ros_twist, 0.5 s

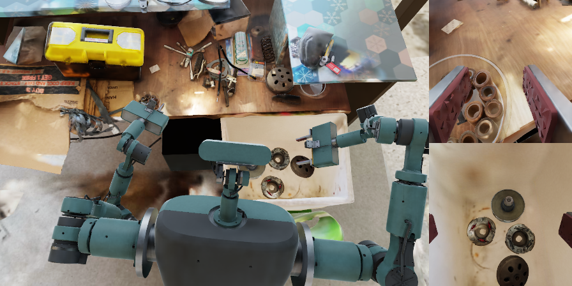R 386 -277 23, -1 62 -78, 100 2 1, 86. L 512 295 65, 82 -16 -55, -30 -94 -17, 35. Camera -9 30 1100, 35 2 -94, 9 -100 1

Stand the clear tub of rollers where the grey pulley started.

right_twist: {linear: {x: 0.000, y: 0.000, z: 0.000}, angular: {x: 0.00, y: 0.00, z: 0.00}}
right_gripper: {position: 0.086}
left_twist: {linear: {x: 0.012, y: -0.009, z: -0.046}, angular: {x: -0.02, y: 0.01, z: 0.00}}
left_gripper: {position: 0.000}
